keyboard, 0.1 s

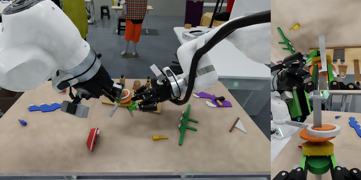R -11 410 443, -93 24 -27, -28 -2 96, 40. L -62 340 397, 35 88 31, -89 21 42, 19. Camera 557, 1 61 80, 100 -2 0

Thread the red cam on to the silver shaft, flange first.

R> x40 L> a13 r5 w1 k1 q3 z40
